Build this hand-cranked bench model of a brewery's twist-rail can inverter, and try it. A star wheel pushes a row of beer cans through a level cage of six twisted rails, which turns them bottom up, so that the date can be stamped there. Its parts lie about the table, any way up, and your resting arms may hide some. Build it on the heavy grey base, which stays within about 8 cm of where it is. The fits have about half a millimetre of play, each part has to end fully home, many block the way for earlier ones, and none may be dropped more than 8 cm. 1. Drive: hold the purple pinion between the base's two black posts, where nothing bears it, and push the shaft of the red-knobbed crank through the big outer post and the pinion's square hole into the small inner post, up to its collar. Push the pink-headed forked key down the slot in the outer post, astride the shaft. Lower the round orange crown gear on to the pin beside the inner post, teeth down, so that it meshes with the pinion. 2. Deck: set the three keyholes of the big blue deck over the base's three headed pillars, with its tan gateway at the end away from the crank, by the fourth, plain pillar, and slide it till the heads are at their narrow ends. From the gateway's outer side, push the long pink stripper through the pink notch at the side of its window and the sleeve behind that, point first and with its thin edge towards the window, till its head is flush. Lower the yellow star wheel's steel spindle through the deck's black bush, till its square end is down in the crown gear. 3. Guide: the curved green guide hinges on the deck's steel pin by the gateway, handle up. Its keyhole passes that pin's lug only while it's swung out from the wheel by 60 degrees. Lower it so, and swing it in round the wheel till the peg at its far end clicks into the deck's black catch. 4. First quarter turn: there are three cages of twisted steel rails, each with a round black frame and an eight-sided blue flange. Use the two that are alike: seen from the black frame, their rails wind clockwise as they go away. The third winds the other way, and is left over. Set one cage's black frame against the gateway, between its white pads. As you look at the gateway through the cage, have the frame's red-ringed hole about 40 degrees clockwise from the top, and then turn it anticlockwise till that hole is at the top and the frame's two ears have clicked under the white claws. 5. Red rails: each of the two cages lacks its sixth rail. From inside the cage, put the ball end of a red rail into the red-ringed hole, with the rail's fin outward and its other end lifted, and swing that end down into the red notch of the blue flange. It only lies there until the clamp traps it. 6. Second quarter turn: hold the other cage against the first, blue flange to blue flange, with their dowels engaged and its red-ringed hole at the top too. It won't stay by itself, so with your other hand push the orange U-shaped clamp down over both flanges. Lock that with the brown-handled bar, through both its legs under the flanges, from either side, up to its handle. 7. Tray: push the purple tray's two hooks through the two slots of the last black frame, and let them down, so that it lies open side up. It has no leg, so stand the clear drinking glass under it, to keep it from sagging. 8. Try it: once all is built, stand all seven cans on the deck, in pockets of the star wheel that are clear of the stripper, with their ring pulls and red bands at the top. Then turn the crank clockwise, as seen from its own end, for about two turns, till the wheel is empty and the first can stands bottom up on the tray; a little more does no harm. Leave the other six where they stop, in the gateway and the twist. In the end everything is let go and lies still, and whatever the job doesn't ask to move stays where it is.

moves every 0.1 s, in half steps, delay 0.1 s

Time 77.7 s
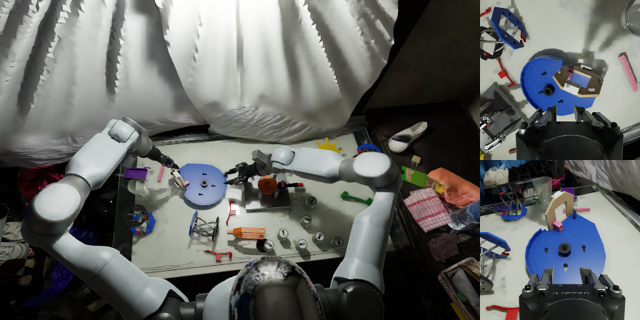C563 R477786366421562503512511599044e598686328 L431770373539592509421528555029e395656287

R467522504505500496500 L445528510496474495500e517486511
R466520497e459500514 L436528507496476501500
R467520501505498496500e461500512 L440530506497476500500
R470522505506500495500 L444530508496474498500e508506512
R469518500 L444532505496476498500e515500518
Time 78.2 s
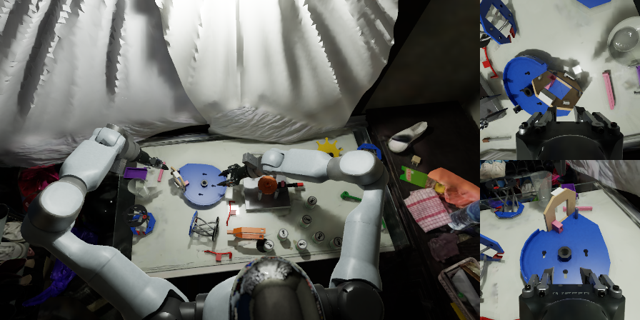C563 R469791367423564506512506599044e591688331 L419777374540591515412533535029e395656288

R480512498 L464518504498488501500
R486510502502500499500 L471514503497488500500
R484510503 L474514506499486498500e514500517
R480510498502498499500 L470516505499488498500e520498520
R484508500 L474514501497492500500
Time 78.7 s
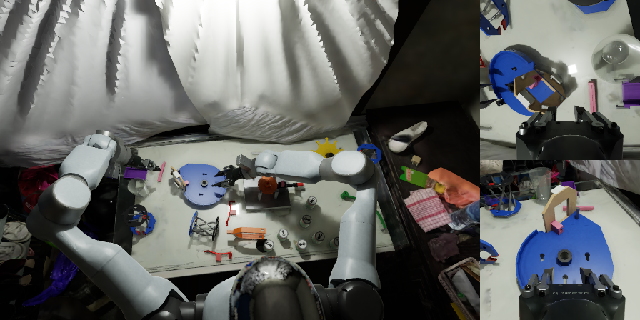C563 R466794367424564506512505599044e586690332 L412781375539590517409534525029e398657291

R488506502502500499500 L480510504498492501500
R492506499 L485506504500494500500
R490506498 L487506503499494498500e519494516
R492506499502500499500 L487506500499494498500e525494521
R492504499 L484508500500496503500
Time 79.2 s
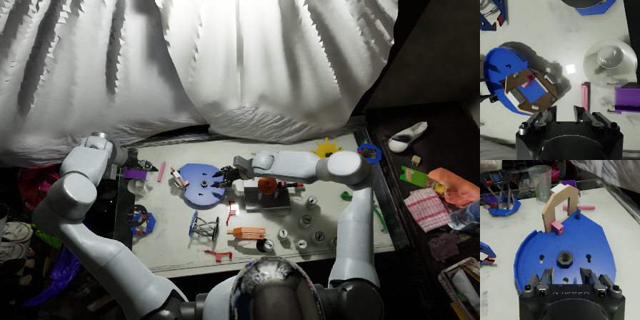C563 R463795367424565506512504599044e584691332 L408784376539590518409535519029e400657294

R492504499 L486506502500494500500
R494502500 L493502504
R497502500 L496502501e515496511
Le515494511
hold
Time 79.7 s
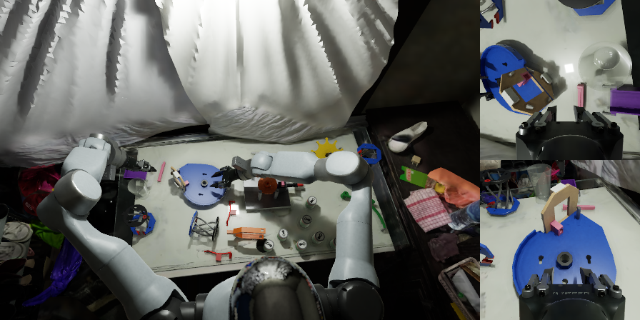C563 R462796368425565507512504599044e583691332 L406785376538590519408535517029e403657296

hold
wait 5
R483508499503500500500
R470516499
R472514495501498502500
R480512501
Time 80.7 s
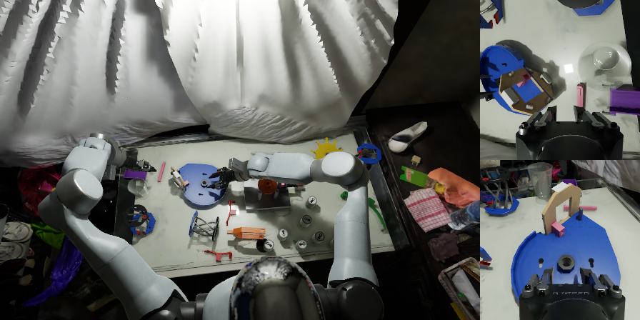C563 R459798367424565507512502599044e580693333 L406785376538590519408535517029e403657297

R485512504
R483512501
R488510502
R490508503
R491508502
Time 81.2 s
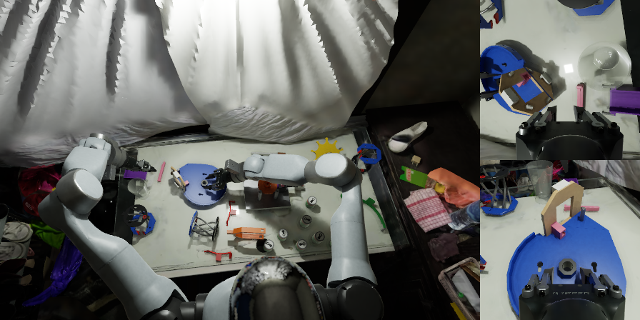C563 R455801368424565508512502599044e576696333 L406785376538590519408535517029e403657297

R493504501
R493504501
R491504502
R493504498
hold
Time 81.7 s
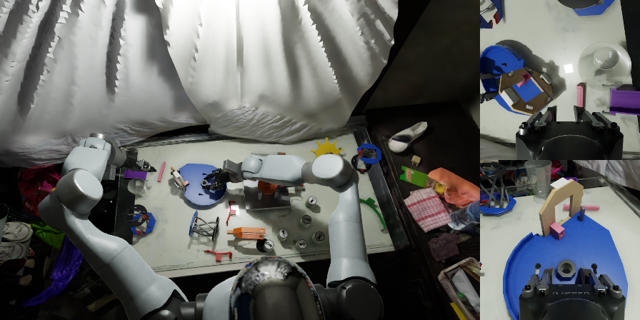C563 R453802368424565508511502599044e574697333 L406785376538590519408535517029e403657297

R500500500498500501460
R500498500498500501460
R500498500500500500468
R500498500500500500471
R500498500500500500471
